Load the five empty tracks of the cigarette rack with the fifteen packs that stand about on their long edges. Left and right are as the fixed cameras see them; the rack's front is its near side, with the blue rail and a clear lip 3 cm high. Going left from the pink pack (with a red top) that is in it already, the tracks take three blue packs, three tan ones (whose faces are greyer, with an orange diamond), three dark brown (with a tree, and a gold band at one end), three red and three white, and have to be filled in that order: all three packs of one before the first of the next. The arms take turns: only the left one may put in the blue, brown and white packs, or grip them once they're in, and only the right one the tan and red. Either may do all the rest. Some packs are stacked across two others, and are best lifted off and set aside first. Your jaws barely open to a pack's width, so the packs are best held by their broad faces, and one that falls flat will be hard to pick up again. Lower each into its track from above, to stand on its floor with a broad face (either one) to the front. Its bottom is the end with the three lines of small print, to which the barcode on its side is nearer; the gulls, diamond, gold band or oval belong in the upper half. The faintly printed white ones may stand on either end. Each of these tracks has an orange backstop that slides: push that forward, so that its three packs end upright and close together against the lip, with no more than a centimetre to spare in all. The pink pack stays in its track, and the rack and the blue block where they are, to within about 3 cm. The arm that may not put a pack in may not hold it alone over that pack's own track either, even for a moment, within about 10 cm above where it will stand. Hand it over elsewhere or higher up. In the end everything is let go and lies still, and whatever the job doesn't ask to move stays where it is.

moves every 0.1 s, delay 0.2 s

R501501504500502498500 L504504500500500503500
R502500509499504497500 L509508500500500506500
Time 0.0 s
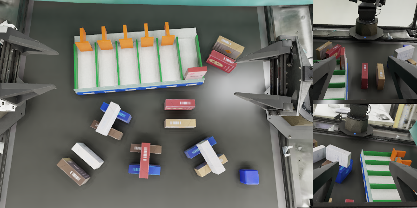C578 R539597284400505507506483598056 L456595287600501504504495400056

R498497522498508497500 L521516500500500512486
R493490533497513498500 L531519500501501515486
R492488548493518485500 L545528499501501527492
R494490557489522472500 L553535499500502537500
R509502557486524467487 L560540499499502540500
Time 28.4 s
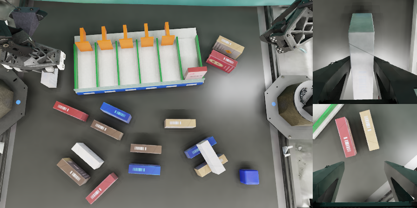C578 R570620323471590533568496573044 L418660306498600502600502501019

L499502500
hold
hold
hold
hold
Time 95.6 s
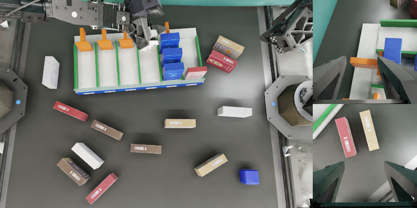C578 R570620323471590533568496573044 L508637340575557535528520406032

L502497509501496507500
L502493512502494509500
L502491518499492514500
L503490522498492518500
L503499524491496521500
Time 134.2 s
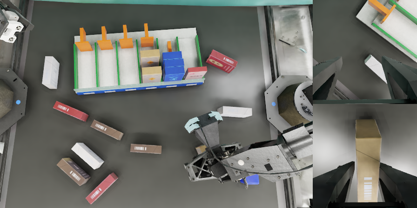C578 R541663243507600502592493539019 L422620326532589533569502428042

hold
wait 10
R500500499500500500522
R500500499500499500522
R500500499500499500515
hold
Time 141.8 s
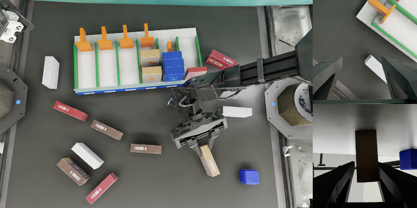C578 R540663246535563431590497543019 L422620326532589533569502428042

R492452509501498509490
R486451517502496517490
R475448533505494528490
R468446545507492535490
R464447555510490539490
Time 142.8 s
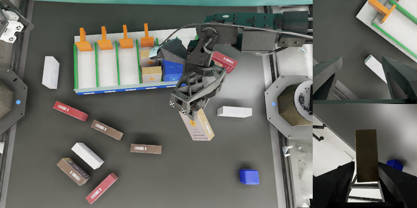C578 R524630271502586448564539567019 L422620326532589533569502428042

R456470572526480528490
R456478574528479524490
R456486574528479520490
R457491572528479517490
R463499564525481512490
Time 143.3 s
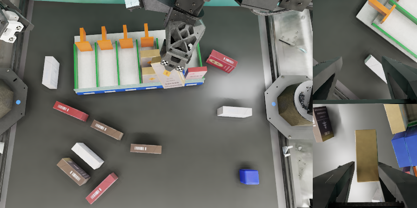C578 R506619300476594476520529594019 L422620326532589533569502428042

R468504557522484509490
R477511540515490506490
R484514527510494505490
R490510516506498505490
R494508510503500504490
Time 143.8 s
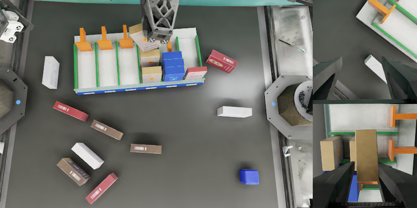C578 R493624321468595496490501600019 L422620326532589533569502428042

R497503507502501503490
R498499505
R498495506
R498495506
R498494506
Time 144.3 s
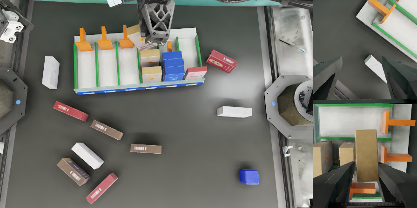C578 R491629323466594499489497599019 L422620326532589533569502428042

R499494505
R499495503
R499495502
R498495501
R498495501
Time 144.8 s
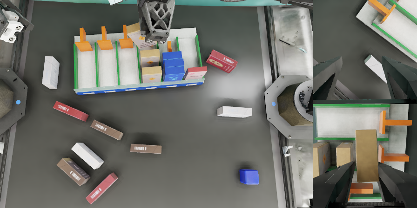C578 R491629324465594500489497599019 L422620326532589533569502428042

R499496500
R499497499
R500498500
R500498500
R500498500
R500498500
R500498500
R500498499
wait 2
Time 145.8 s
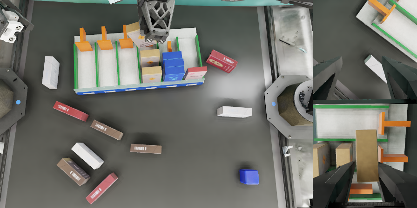C578 R491628325465594500489496599019 L422620326532589533569502428042

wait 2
R502509502502501500490
R505518504504503500490
R508528502503502500490
R509532500
R506529501
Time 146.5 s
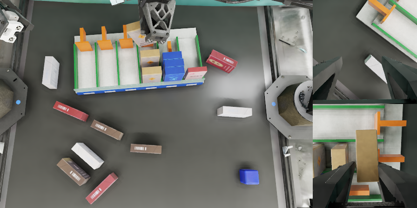C578 R491630326463593503491493599019 L422620326532589533569502428042

R504526503
R503523504
R503525504
R501526501499501497490
R500526499498501497490
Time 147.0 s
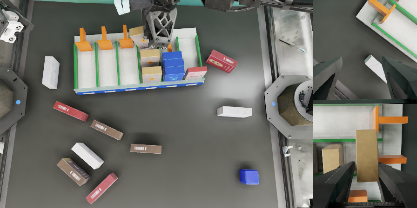C578 R492637327461592505492491599019 L422620326532589533569502428042

R498524498498500497490
R498524497498500496490
R500521497499500498490
R501519497499500501490
R506518498498500507490
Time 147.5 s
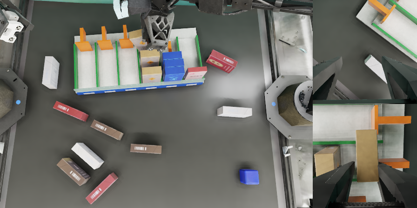C578 R491642328462592505493492599019 L422620326532589533569502428042

R512517498497500513490
R514512498497500517490
R515510499497502519490
R511508499497503512490
R507507499497504505490
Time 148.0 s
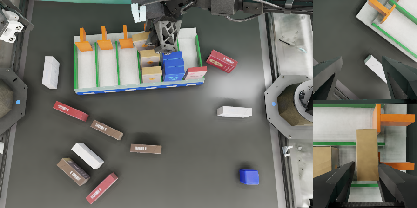C578 R493646328445584502491491599019 L422620326532589533569502428042

R504507497497502500490
R503507496
R503507496
R503507496
R503506496
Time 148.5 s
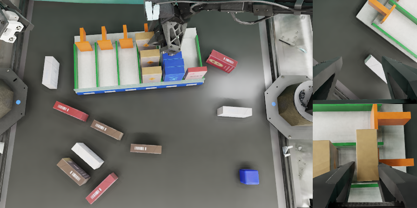C578 R495646328438579503495492600019 L422620326532589533569502428042

R502505497
R501503499
R501503499
R501503499
hold
hold
hold
R500502499
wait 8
R500500500500500500515
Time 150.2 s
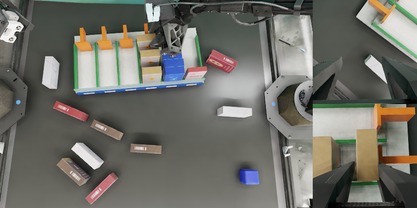C578 R495647328439579502494493600019 L422620326532589533569502428042

R500500500500500500515
R500500500500500500511
hold
hold
hold
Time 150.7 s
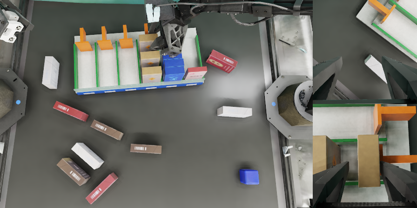C578 R496648328439580502494494600033 L422620326532589533569502428042

hold
R501493500
R502487500
R504476500
R504464501
R501466510501498498500
R497472519500497495500
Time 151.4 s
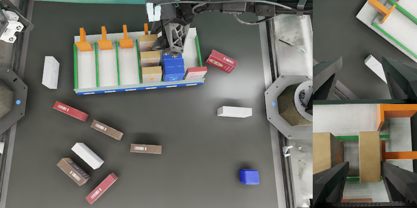C578 R497646327441581500494495600033 L422620326532589533569502428042

R494484532500496489500
R492495541499496483500
R490504546500497479500
R489508547502498478500
R490511541504499481500
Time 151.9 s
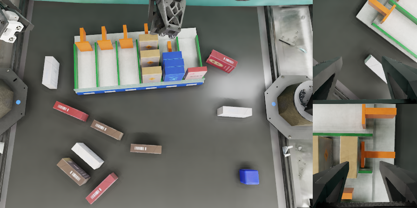C578 R495640336455589496489499599033 L422620326532589533569502428042

R491511537505500483500
R493511529505501488500
R494512522505501492500
R495516514504501496500
R496520508
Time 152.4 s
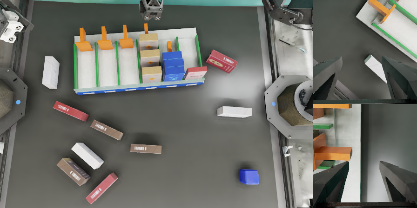C578 R492648351482598499488499599033 L422620326532589533569502428042

R496517505
R497512502
R499505501
hold
R499497496
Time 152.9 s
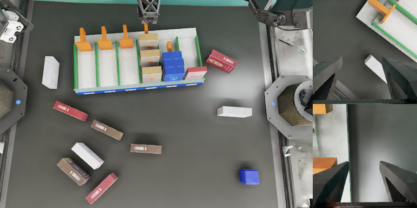C578 R492657354485599501489497599033 L422620326532589533569502428042

R500496492
R499495483
R499491476
R497487471501498503500
R497485469501498503500
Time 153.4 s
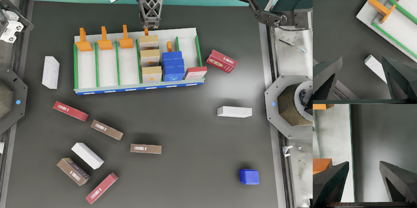C578 R494661351486599501491498600033 L422620326532589533569502428042

R497485470501498503500
R497486470502498502500
R497486473502498502500
R496486475502498503500
R496487481501498503500
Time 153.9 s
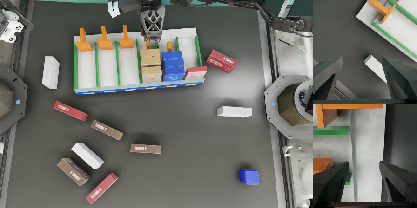C578 R495661340487599501490498599033 L422620326532589533569502428042

R496487485501499503500
R496488487
R495488489501498502500
R495489491501497502500
R495489491501497502500
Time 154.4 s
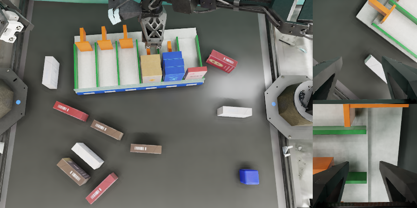C578 R495660336486599501491497600033 L422620326532589533569502428042

R495489491501498502500
R495489491
R496491493
R497495495
R497496496
R498497496
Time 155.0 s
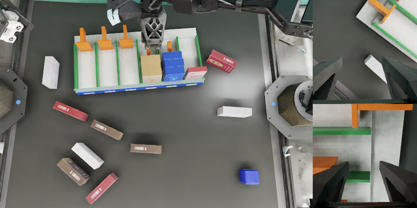C578 R495658335485599502490497599033 L422620326532589533569502428042

R498498497
hold
R500502499
hold
R500502500
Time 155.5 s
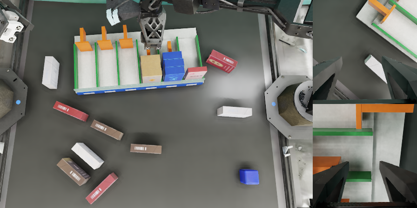C578 R494657334484599502489496599033 L422620326532589533569502428042

R500502500
hold
R500496502 L503502496499503502500
R500490504 L506504491498506504500
R502479507 L516508479494514509500
R504471510500501500500 L524510470492521513500
R519464510501506499500 L531512460490527519500
R534461510501511499500 L534512455490530523500
R555463508501516499500 L536513451491532526500
R570467505501520498500 L537513450493532527500
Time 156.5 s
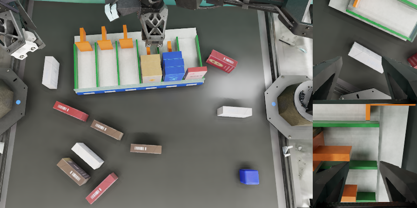C578 R495650332486599500489499599033 L429624317524596518552503415042

R578470505502523499510 L539513448495531527500
R579473502503523501510 L541514445497531527500
R580477499504524503506 L543515442500529526500
R580480498504524504500 L544516440501528524500
R579483497505525507500 L544517442502524520500
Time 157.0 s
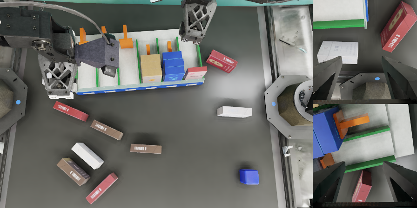C578 R524633328487599505518498598042 L449631294482598504501504400042

R578484497507526509500 L543517444503522517500
R570487498508525510500 L538517450503517512500
R562490498508523510500 L533516455503515509500
R549495500507519509500 L524516466502511505500
R540497503506517508500 L518516474501508503500
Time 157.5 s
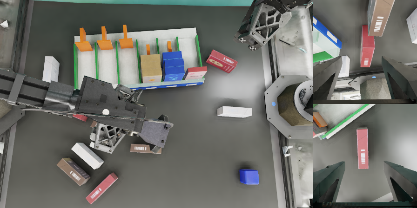C578 R553623323477596518549495587042 L467641272458589516469502405042

R528500506504513505500 L509511486500504500500
R520502507503510502500 L503507494
R512505508501506499500 L501500498
R507507509500504497500 L500496499
R505508510499504496500 L498493499
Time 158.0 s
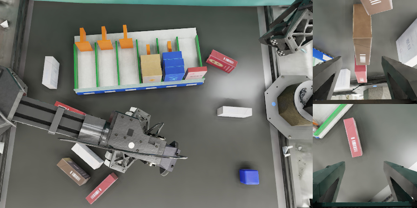C578 R567618321468589531566497575042 L475651262455586522459501409042

R505507510499504497500 L498492499
R504507509499503497500 L498492499
R505508510499503497500 L498492499
R503506508500502497500 L498493500
R502504504 L499493499
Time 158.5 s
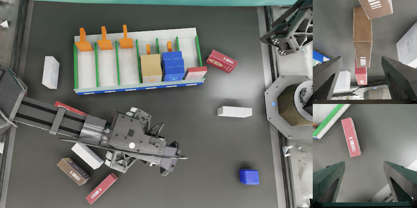C578 R569618322468589533567497574042 L475651262455587522459502409042

R500502502 L499494499
L500495499
L500498500
hold
hold
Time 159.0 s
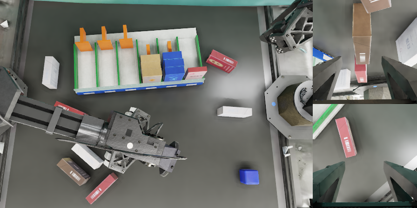C578 R569620323471590533568495573042 L475650262456587522459502409042

hold
L498509501
L495518502
L494526502
L495530502
L496527502
L496524502
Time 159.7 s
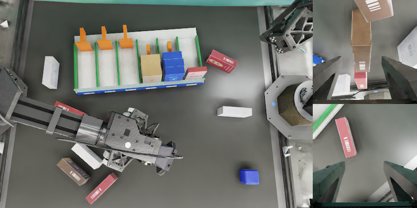C578 R569620323471590533568495573042 L473655263457587522458502409042

L497518501
L497512501
L498509501
L497508501
L498508501
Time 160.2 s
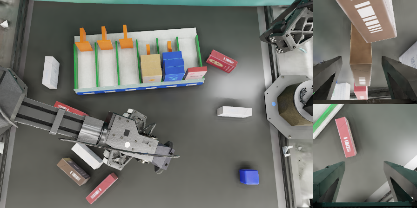C578 R569620323471590533568495573042 L473660263457588522458502409042

L498508501
L498506501
L499503501
hold
hold
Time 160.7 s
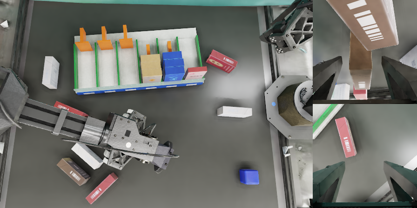C578 R569620323471590533568495573042 L472661263456587522458502409042

hold
hold
L500499500500500500468
L500500500500500501468
L500500499500501500480
L501500500500500500490
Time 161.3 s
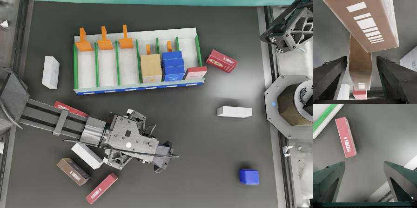C578 R569620323471590533568495573042 L472662263456587522458502409030

L501500499500500500490
L500500500500500500490
L501493500
L501487500
L501477501500500498490
L503468501499500495490
L505462507498498486490
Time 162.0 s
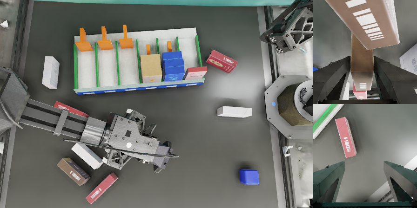C578 R569620323471590533568495573042 L471661263454586523458502409020

L505461512497497478490
L505462520496495469490
L505463526495493463490
L505465529494493460490
L505468530494493460490
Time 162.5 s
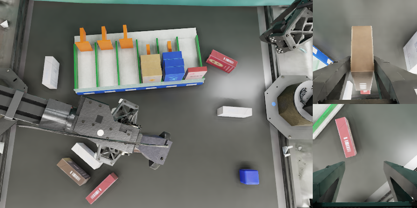C578 R569620323471590533568495573042 L473647267479596518463509407020

L505470530493493459490
L505472530493493459490
L504474530493493459490
L503476530493493459490
L503478530493493461490
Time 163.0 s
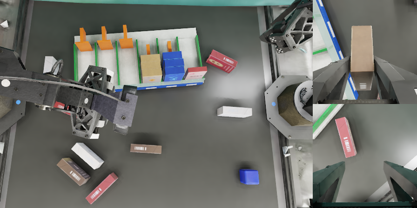C578 R569620323471590533568495573042 L474635278531594510480517403020

L503479530494493462490
L503481530494494463490
L502483529494495463490
L501486529494494469490
L500488527495496474490
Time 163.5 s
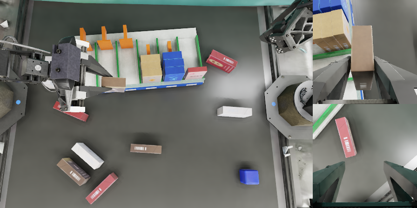C578 R569620323471590533568495573042 L476625292582557508502512401019

L500495523497497479490
L500501521497497481490
L500513514497498487490
L500520509498499493490
L499520504
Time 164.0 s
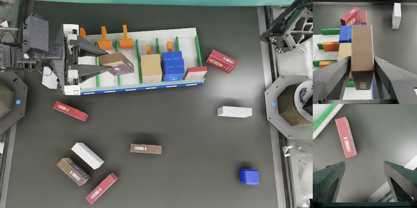C578 R569620323471590533568495573042 L476620302596524511511502401019

L499516502
L499511501
L499507502
L499506501
L499505501
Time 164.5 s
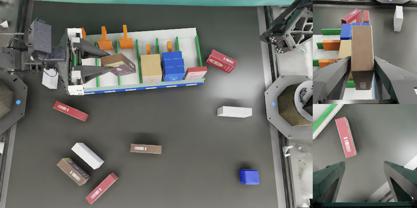C578 R569620323471590533568495573042 L476625304597520511511500401019

L499505501
L499505501
L499504501
L499502501
hold
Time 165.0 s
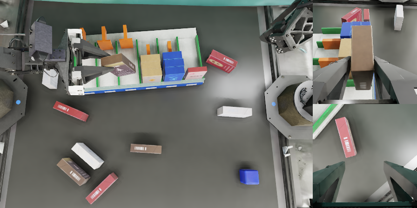C578 R569620323471590533568495573042 L476626304597520511512500401019

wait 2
L501512502500499499490
L502524504499499499490
L504530504
L505529503
L504524501
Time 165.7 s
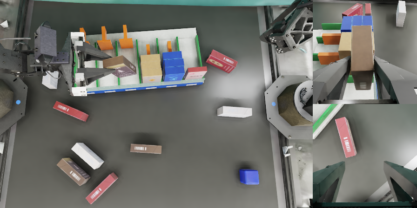C578 R569620323471590533568495573042 L477632305597520512512499401019

L502520499
L501516497
L500514496
L498511494
L495509492
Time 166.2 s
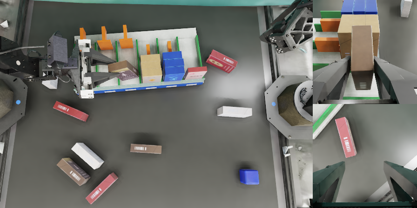C578 R569620323471590533568495573042 L478642306597520513514499401019

L494509493
L494508494
L496508495500501502490
L498508495499501504490
L502508496498501511490
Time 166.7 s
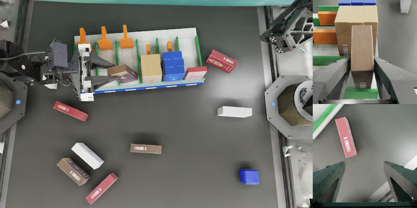C578 R569620323471590533568495573042 L477645305597519513514499401019

L506507496498501517490
L509508497497501521490
L512508498497500522490
L508506498498501515490
L504502496499501507490
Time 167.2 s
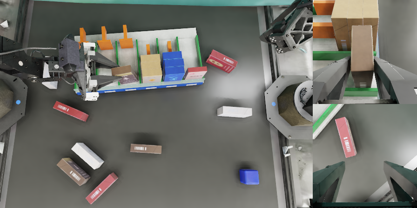C578 R569620323471590533568495573042 L479647305592536513514499401020

L501501497
L500500497
L501500497
L501500496
L501499497
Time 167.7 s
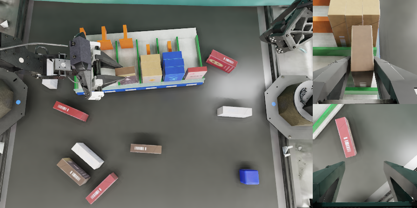C578 R569620323471590533568495573042 L480649305589545513514500401020

L501500497
L500500497
L501499498
L500500498
hold
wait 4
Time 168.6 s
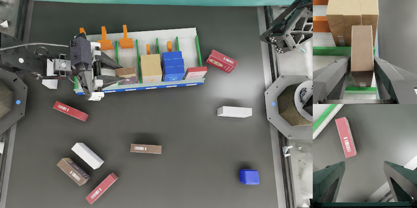C578 R569620323471590533568495573042 L480649304588545512514499401020

hold
hold
hold
L500500501500500500514
L500500501500500500514
L500500501500500500510
